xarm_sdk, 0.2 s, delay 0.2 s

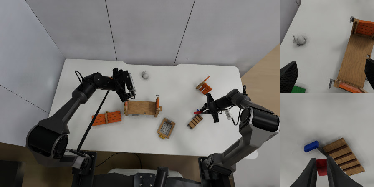R 289 -322 48, 0 36 -93, -98 -17 -6, 13. L 342 95 237, 32 -57 -76, -93 -34 -14, 91. Camera -32 36 968, 42 1 -91, 4 -100 1
right.set_servo_cartesian([289.3, -322.5, 48.3, -176.4, 20.7, -79.1])
right.set_gripper_position(109)
left.set_servo_cartesian([341.8, 95.3, 236.6, -169.3, -39.7, -76.7])
left.set_gripper_position(777)

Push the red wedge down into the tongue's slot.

right.set_servo_cartesian([292.7, -334.8, 68.9, -175.3, 7.3, -65.4])
right.set_gripper_position(0)
left.set_servo_cartesian([341.9, 95.3, 236.6, -169.3, -39.7, -76.7])
left.set_gripper_position(782)
